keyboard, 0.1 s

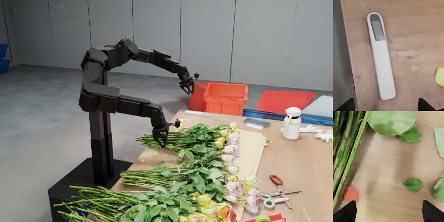R -12 699 1452, 23 97 -3, -11 -1 -99, 64. L 165 641 2129, 36 85 -38, -49 -17 -85, 59. Camera 788, 0 34 94, 100 0 0

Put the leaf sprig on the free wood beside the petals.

R> d1 f4 s23 e3 z2
